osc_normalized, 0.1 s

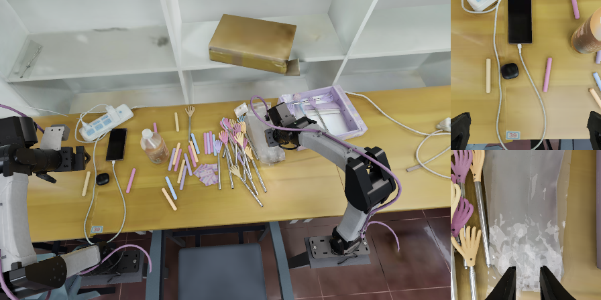R 409 -223 127, 45 7 -89, 19 -98 1, 18. L 274 440 313, 46 0 -89, -1 -100 0, 90. Camera -85 -15 974, 47 -1 -88, -7 -100 -2

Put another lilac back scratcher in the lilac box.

[-0.066, 0.167, -0.016, 0.002, 0.000, -0.019, 0.61, 0.000, 0.000, 0.000, 0.000, 0.000, 0.000, -1.00]
